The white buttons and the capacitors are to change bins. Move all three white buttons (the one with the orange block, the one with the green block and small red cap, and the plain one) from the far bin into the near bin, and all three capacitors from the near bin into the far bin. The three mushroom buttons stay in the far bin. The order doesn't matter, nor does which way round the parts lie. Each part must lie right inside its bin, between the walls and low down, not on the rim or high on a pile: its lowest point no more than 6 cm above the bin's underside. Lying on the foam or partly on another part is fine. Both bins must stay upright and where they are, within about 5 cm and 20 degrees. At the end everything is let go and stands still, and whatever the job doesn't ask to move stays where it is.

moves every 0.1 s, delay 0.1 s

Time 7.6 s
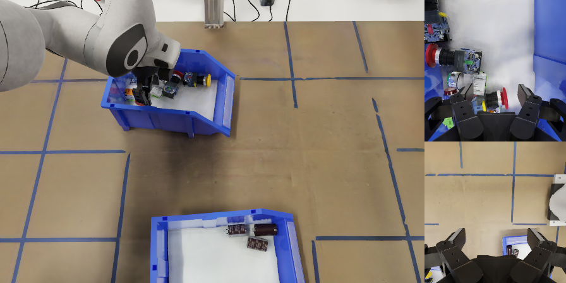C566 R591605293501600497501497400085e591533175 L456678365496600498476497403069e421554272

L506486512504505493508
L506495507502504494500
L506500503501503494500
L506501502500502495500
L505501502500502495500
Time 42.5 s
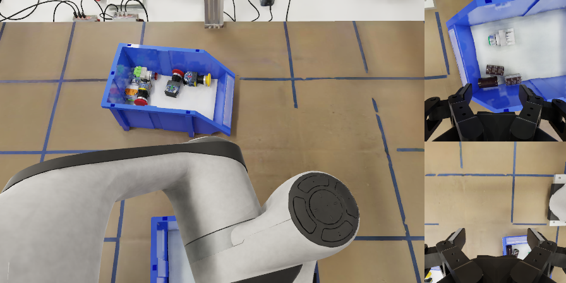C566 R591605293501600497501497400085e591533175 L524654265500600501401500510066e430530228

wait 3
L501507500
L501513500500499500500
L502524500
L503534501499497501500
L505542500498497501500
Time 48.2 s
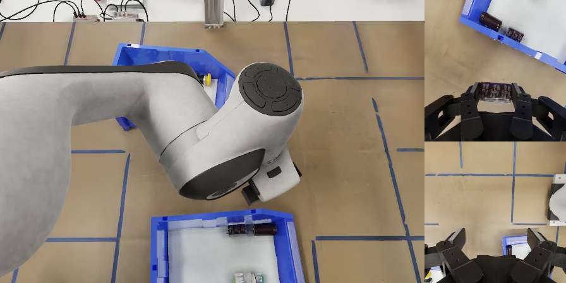C566 R591605293501600497501497400085e591533175 L511652300499600503413501450043e429532237

L475499571496480499490
L476499573496480499490
L476498574496480499490
L476499575496479499490
L477500576497479499490
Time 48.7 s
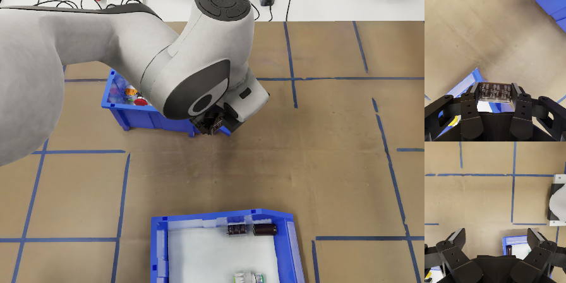C566 R591605293501600497501497400085e591533175 L500652330499600502430500429043e429538250

L478510574497477499490
L480519572497474499490
L485538560497472499490
L489554549497470498490
L497562529497473498490
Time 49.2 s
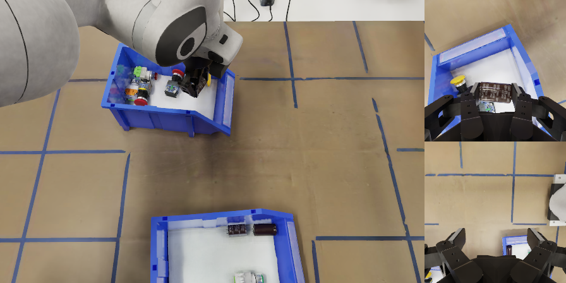C566 R591605293501600497501497400085e591533175 L489661358498600501457500410043e431550265

L504563515498477497490
L509551506499485497490
L511537501499490497490
L510519500500495497490
L508506501500497497490
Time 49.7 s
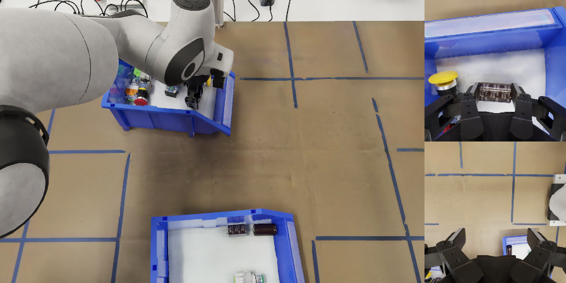C566 R591605293501600497501497400085e591533175 L487687363497600499479498402043e435565275

L507496502500498497490
L506496501500499497490
L506496501500499497490
L506496500500499497490
L506496500499499497514
L505496500499499497514
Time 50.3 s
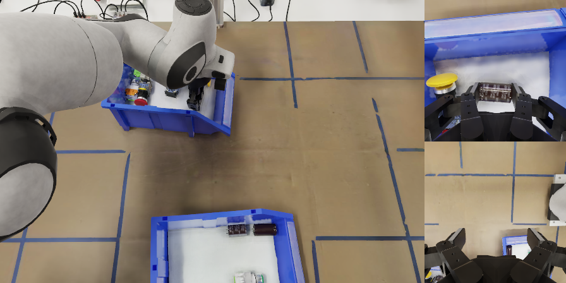C566 R591605293501600497501497400085e591533175 L487688364497600499481499402043e435566276

L505496500499499497514
L504496500499500497508
L503496499
L501496499
L500497499
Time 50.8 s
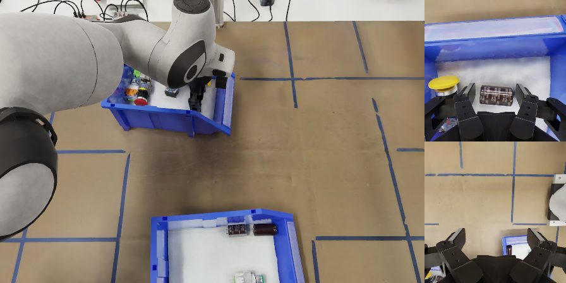C566 R591605293501600497501497400085e591533175 L489688364500600499483499402057e436566276

L500497499
L499498499
L499498499
L499498498
L499498498
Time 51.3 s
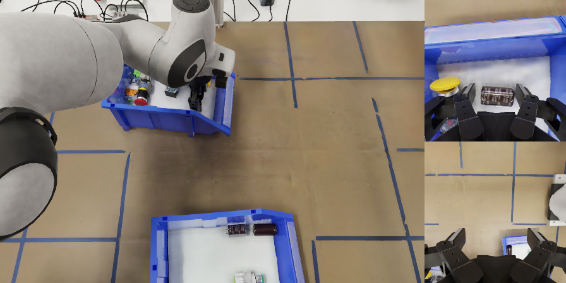C566 R591605293501600497501497400085e591533175 L489687364501600499481499402057e436566276

L499498498
L499498498
L499498498
L499498498
L499498498
L499498498
L499498498
L499499498
L499500498
L499500498
L499500498
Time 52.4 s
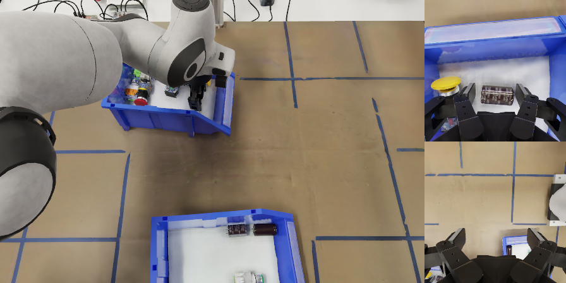C566 R591605293501600497501497400085e591533175 L489687364501600498481498402057e435566276

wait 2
L498493497
L497486495
L498465496500500501472
L498446497500500501472
L498425501501499500474
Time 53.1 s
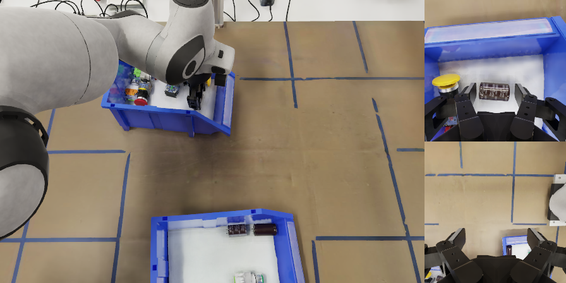C566 R591605293501600497501497400085e591533175 L488680363500600498481498402039e434561273

L498412505503499500490
L487408509507499499500
L478410511511498499500
L456433519521496497500
L436454524529495497500
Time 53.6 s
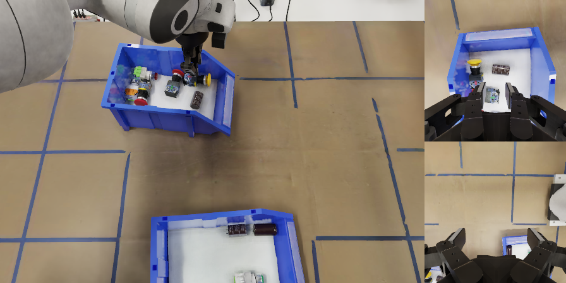C566 R591605293501600497501497400085e591533175 L486649367502600506483506402029e430549265

L425496528533494497500
L421529526532494499500
L439557520524495499500
L460573516517496499500
L482569515511498499500
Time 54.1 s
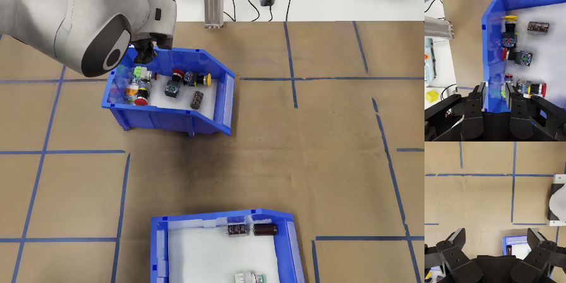C566 R591605293501600497501497400085e591533175 L460650377504591541490541409029e422540257

L496562517507499499500
L505547518505500500500
L507534518504500500500
L508518518504500501500
L508508518504500501500
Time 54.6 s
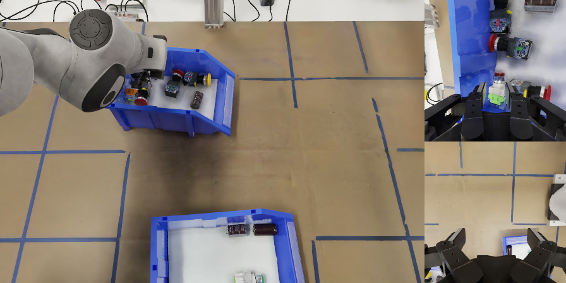C566 R591605293501600497501497400085e591533175 L454670378505589545491545411029e424548265

L507503517504500501500
L507502515504499500500
L506503514504499500500
L506504513503499501500
L506504512
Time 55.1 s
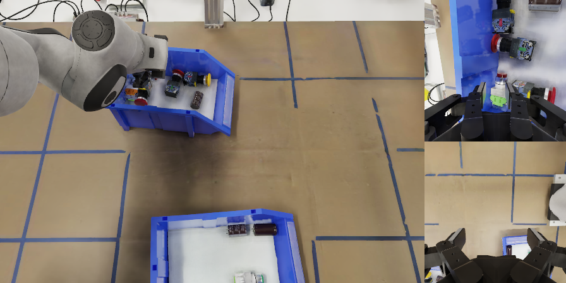C566 R591605293501600497501497400085e591533175 L455669380505588547491547412029e425549267

L506505509
L504504506
L500502503
L498500501
L497498499
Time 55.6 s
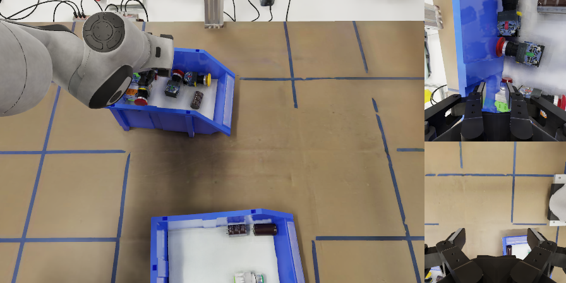C566 R591605293501600497501497400085e591533175 L457671382504588548491548413029e427552268

L498497498
L499497498
L500497497
L500497497
L500497497
L500498497
L500498497
L500498497
L500498497
L499498497
L499499497
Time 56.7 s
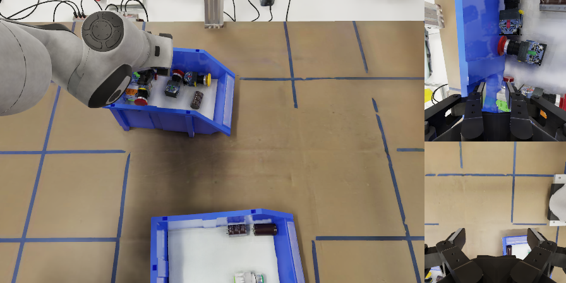C566 R591605293501600497501497400085e591533175 L456671383504588548492548413029e427551268

L499500496
L499501497
L499501498
hold
hold
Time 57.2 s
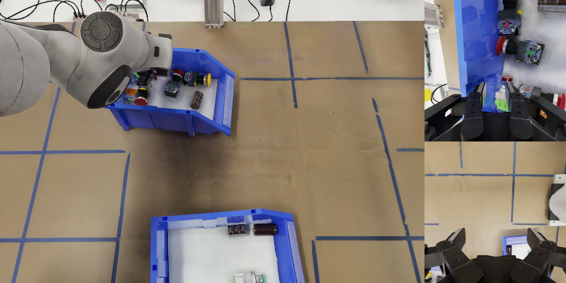C566 R591605293501600497501497400085e591533175 L456671382504588548492548413029e427551268

hold
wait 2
L503507501499503505500
L506513502499506510500
L509524504498508514500
L511533508498508515500
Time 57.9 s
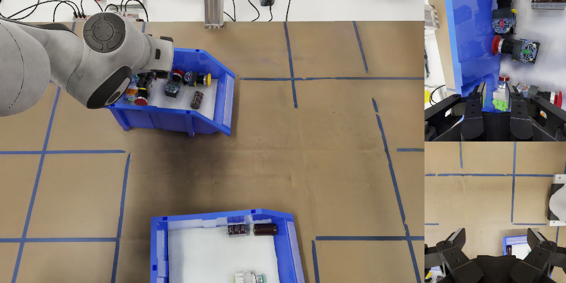C566 R591605293501600497501497400085e591533175 L456672380502589546487546412029e427551268

L508537513500506511500
L504538517501503507500
L497534518502501504500
L494528519502501503500
L496523518503501502500
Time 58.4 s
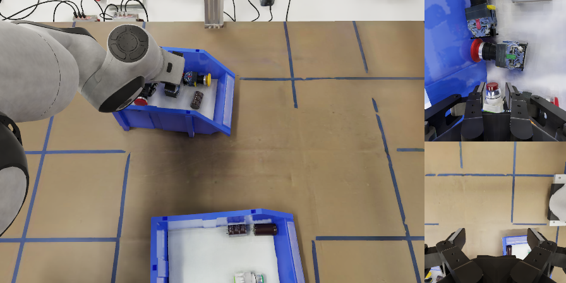C566 R591605293501600497501497400085e591533175 L457683379495590543477541412029e433556270

L500520517503501501500
L503515515503501501500
L503512514503501500500
L503511514503500501500
L502510513503500501500
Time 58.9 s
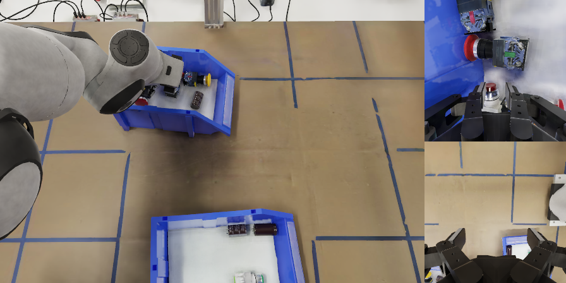C566 R591605293501600497501497400085e591533175 L456685380495590543477541412029e434559272

L502510513503500501500
L502510513503500501500
L503510511
L502509508
L502507504
L501504502
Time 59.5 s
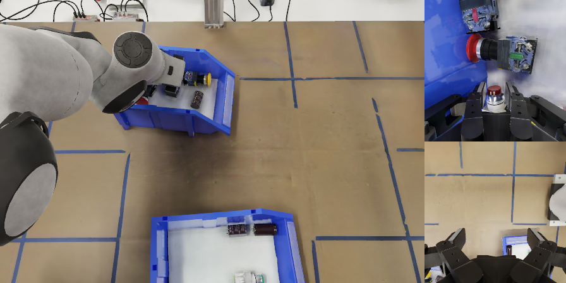C566 R591605293501600497501497400085e591533175 L457687383494589546476543413029e436562273

hold
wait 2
L500500497497500500500
L500499493494499500500
L500498491491499501500
L499497489489499501500
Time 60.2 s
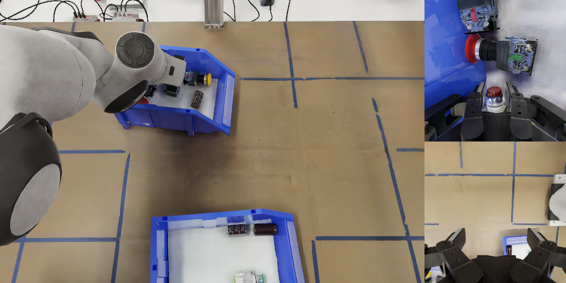C566 R591605293501600497501497400085e591533175 L457688384493589545477542412029e436563273

L499496489490500500500
L499496489493501500500
L499495490494501499500
L499496490495501500500
L499496490495501500500
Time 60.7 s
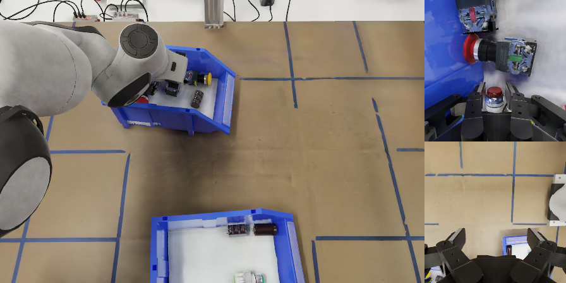C566 R591605293501600497501497400085e591533175 L457688383491591540478538410029e434562274

L499496490495501499500
L499496490495501499500
L499496490495501499500
L500496493499503495500
L502497497503504491500
L501498498505505488500
L500500499505505487500
L499501497503504491500
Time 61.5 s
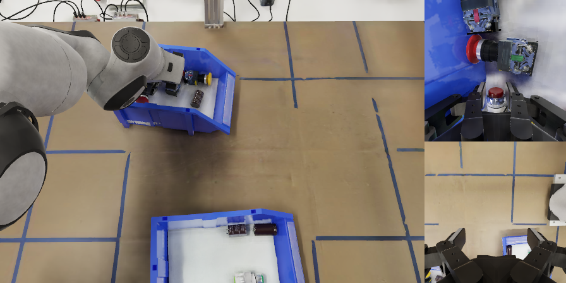C566 R591605293501600497501497400085e591533175 L457688384499589545479544413029e432563275

L499500495501503494500
L500500495499502497500
L500500494498502499500
L500500494498502499500
L500500494498502499500
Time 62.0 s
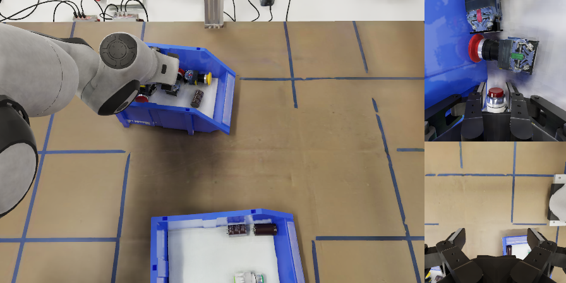C566 R591605293501600497501497400085e591533175 L457688385503588547480546414029e429563276

L500500494498502499500
L500500494498502499500
L500500494498502499471
L500500494498502499471
L500500494498502499473
L500500494498502499475
L499500494498502499475
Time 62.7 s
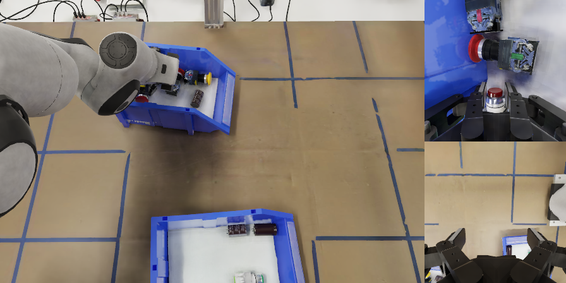C566 R591605293501600497501497400085e591533175 L457688385504588547480546414025e429563276

L499500494499502500475
L499500494
L499500494
L499500494
L499500494
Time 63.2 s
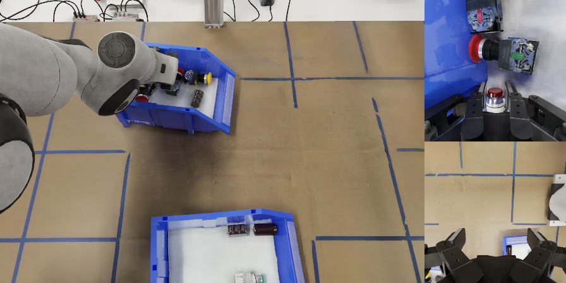C566 R591605293501600497501497400085e591533175 L457688385505589546480546414025e429563277

L499500494
L499500494
L499500494
L499500494
L499500494
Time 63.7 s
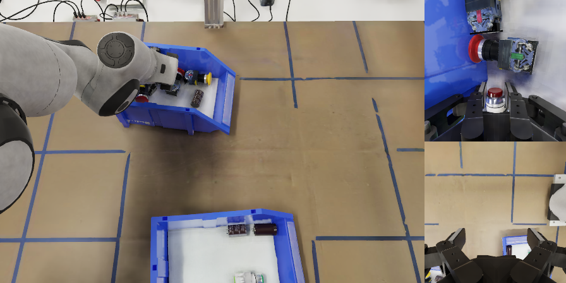C566 R591605293501600497501497400085e591533175 L457688385505588546480546414025e429563277

L499500494
L499500494
L499500494
L504498491
L508496489
L508482487
L508467486
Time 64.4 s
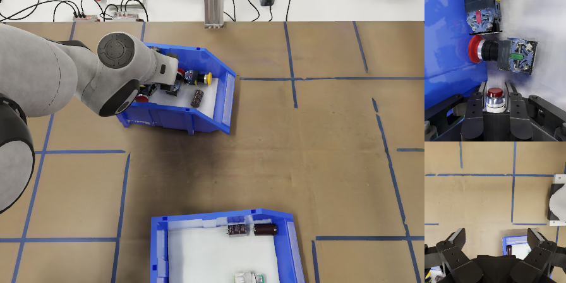C566 R591605293501600497501497400085e591533175 L458688385505588546479546414025e428562276

L509446485498503501490
L507427486497506502490
L507408485497512503490
L505396483496517503490
L506401465496520504490
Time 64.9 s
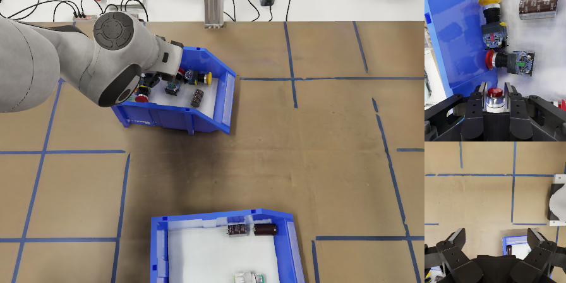C566 R591605293501600497501497400085e591533175 L463672382508589544472544415025e425553270

L509411447496522505490
L513438425496521505490
L517462409496519506490
L518480400497517506490
L516489397497516505490
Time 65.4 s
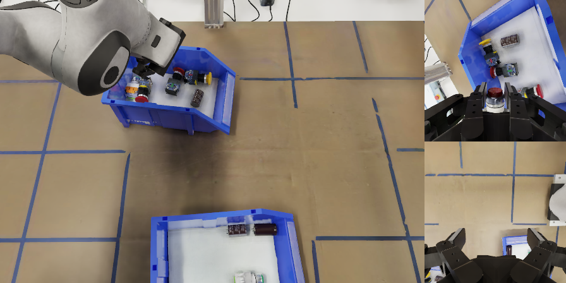C566 R591605293501600497501497400085e591533175 L470647364516592536449539423025e416536252

L514490399498515505490
L512488403500515505490
L511486406501514505490
L511485407501514505490
L513485407501514504490
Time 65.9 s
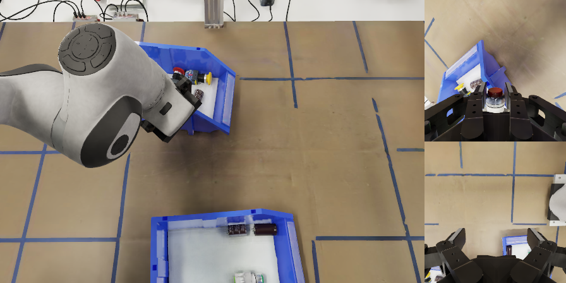C566 R591605293501600497501497400085e591533175 L481648325520595526432532434025e417527229

L514485407502514504490
L515486407501515505490
L515486407501515505490
L515486408501515504490
L515486409501515504490
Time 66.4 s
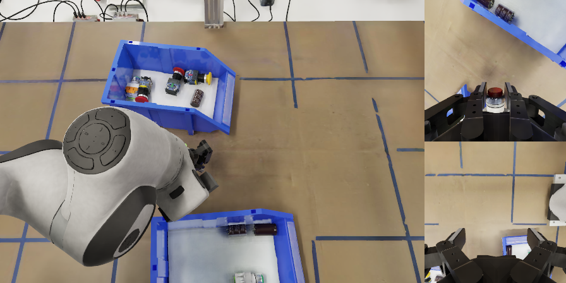C566 R591605293501600497501497400085e591533175 L489648294521596520420529447025e416525209

L515487410501515503490
L515488411500515503490
L513503416500516503490
L511518421499518503490
L504544441499519503490
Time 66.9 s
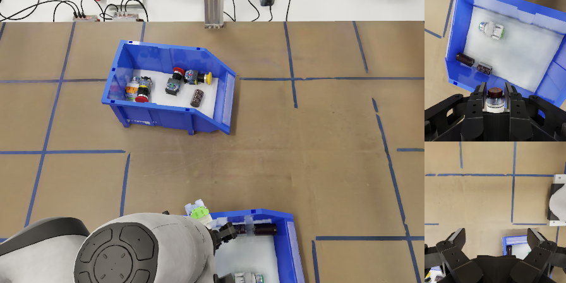C566 R591605293501600497501497400085e591533175 L498650257520597512409523467025e410526195

L500564459498520503490
L498575478497519503490
L500582486495517503490
L504574491495512502490
L508563494495508501490
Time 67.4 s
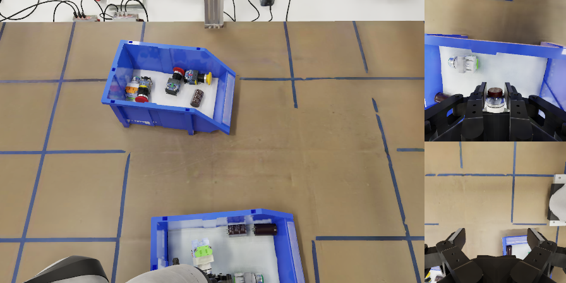C566 R591605293501600497501497400085e591533175 L495670246519598509403520488025e419526206

L509546497495502500490
L510532499e538517534
L512517498
L513505498
L513498500
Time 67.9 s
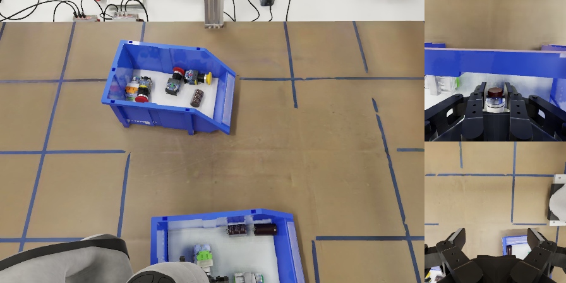C566 R591605293501600497501497400085e591533175 L494686245517598504402518492025e435530226

L510497501
L509498501500499499515
L509498501500499499515
L508498501500499499515
L505499500500499499508
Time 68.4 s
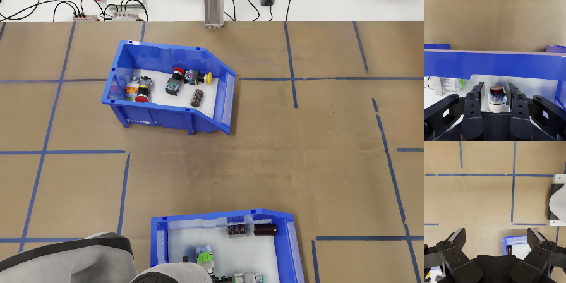C566 R591605293501600497501497400085e591533175 L496685245519598504402519492040e435531226

L502500499
hold
hold
hold
hold
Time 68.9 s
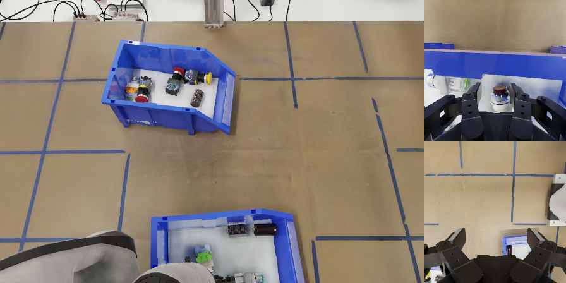C566 R591605293501600497501497400085e591533175 L497685245519598504402519491040e435531226

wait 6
L498494500
L496489499
L503478508501500502519
L509468517503499503519
L524466538507499507517
L537466553510498509500
L543472561511497510500
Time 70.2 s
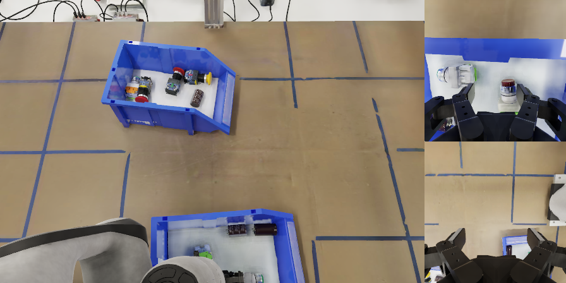C566 R591605293501600497501497400085e591533175 L501680249516599505402516492059e433530226

L545478562511497511500
L541487549508498509500
L536495538506498509500
L528501525503499507500
L521502518502499505500
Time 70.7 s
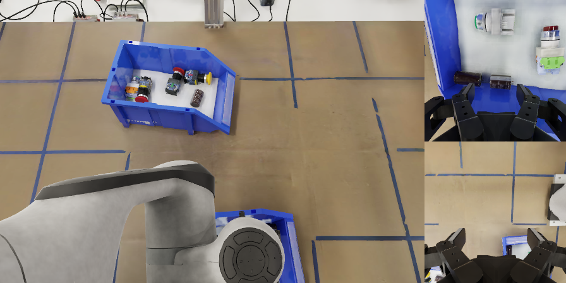C566 R591605293501600497501497400085e591533175 L517673270505598518401507490059e436532229

L513501510501499503500
L506499505
L502497501
L501495500
L501495499
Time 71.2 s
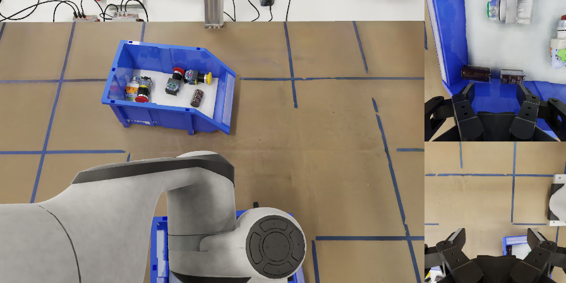C566 R591605293501600497501497400085e591533175 L520674273504598519401506490059e440534232

L501495499
L501495499
L500495500
L499496500
L498497500
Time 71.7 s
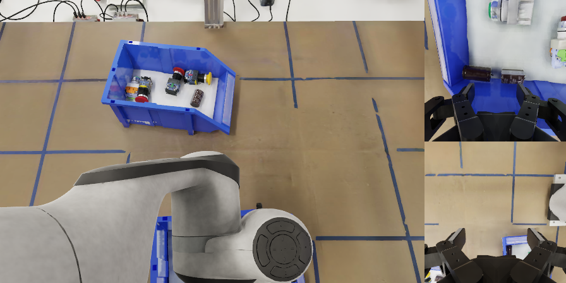C566 R591605293501600497501497400085e591533175 L520674273502598519401504489059e440534232

L498498500
L498498500
L498498500
L498498500
L498498500
L498498500
L498498499
L498499499
L498500499
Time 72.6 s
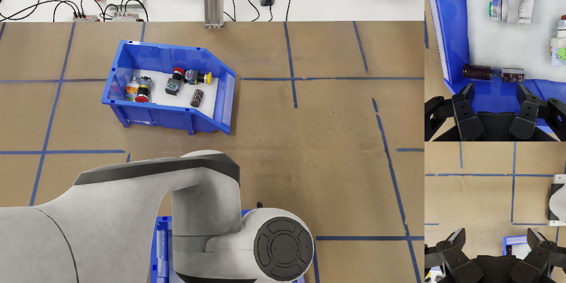C566 R591605293501600497501497400085e591533175 L520673273502598520401504489059e439534232

L498500498
L498501499
hold
hold
hold
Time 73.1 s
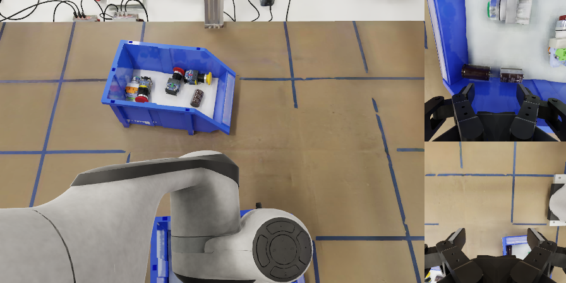C566 R591605293501600497501497400085e591533175 L520673273502598519401504489059e439534231

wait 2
L499505500
L497510500
L494518500
L493525500
L493528500
L494530499
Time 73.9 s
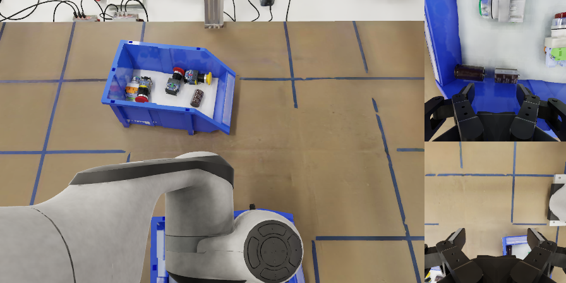C566 R591605293501600497501497400085e591533175 L517675273502598520401504489059e439534232

L496530498
L496529497
L495527497
L494526497
L495523497
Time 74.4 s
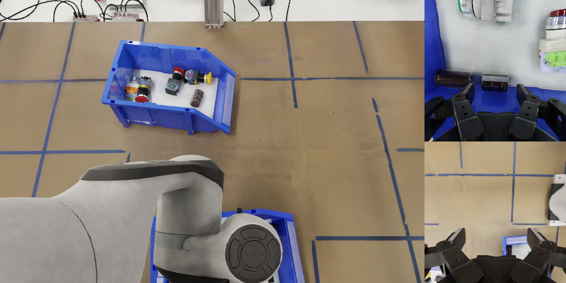C566 R591605293501600497501497400085e591533175 L512682273502598520401504489059e441536234

L496521498
L500517498
L502514499
L503513499
L504512499
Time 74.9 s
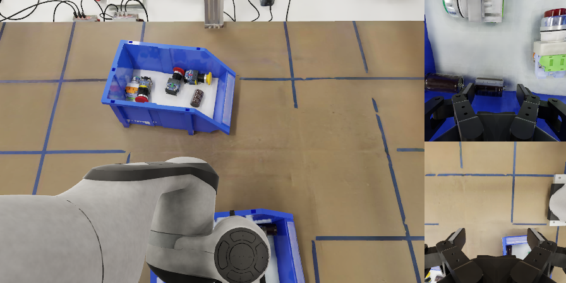C566 R591605293501600497501497400085e591533175 L509685272502598520401504489059e442536234

L504512499
L504512500
L505511500
L505508501
L506504502
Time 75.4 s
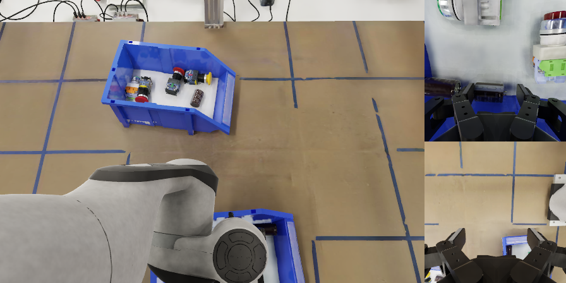C566 R591605293501600497501497400085e591533175 L509687271502598519401504489059e444537235

L506501503
L504498503
L502497502
L499498501
L498498500
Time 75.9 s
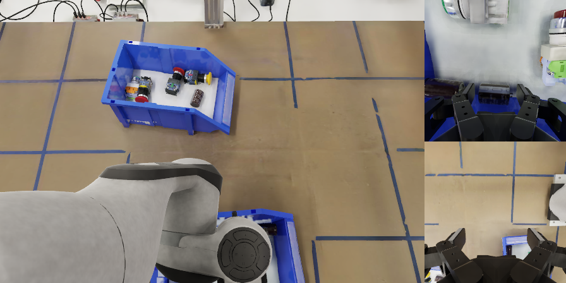C566 R591605293501600497501497400085e591533175 L511688272503598519401505489059e445538236

L498499500
L498499499
L498499499
L498499499
L498499499
L498499499
L498499499
L498499499
L498499499
L498499499
L498499499
L498499499
L499498499499500500460
L499498500499500500460
L500498500499500500460
L500498500499500500460
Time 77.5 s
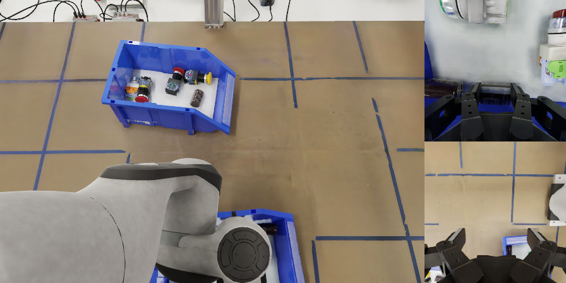C566 R591605293501600497501497400085e591533175 L510688272502598519401504489039e445538236

L500498500499500500461
L500498500499500500461
L500498500499500500461
L500498500
hold
